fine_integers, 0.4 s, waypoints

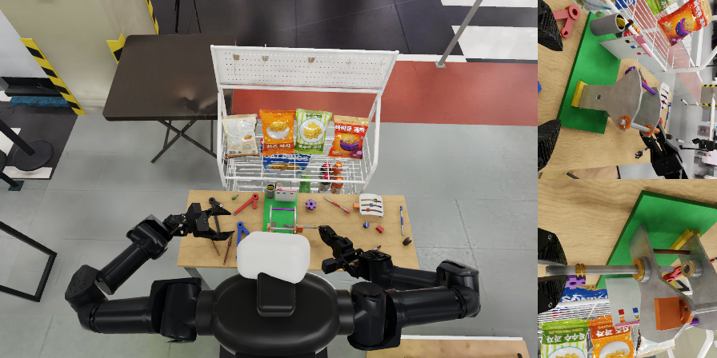R 387 -211 77, 78 46 -43, 49 -2 87, 11. L 384 152 147, 24 -85 -47, -96 -28 0, 80. Camera -112 20 1347, 50 -1 -86, 0 -100 1
38733,-21103,7674,14411,18751,13915,1093,38374,15155,14737,18077,-13596,10850,7957

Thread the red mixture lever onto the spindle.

38733,-20503,7674,14418,18774,13950,0,38444,15101,14767,18072,-13601,10845,7969
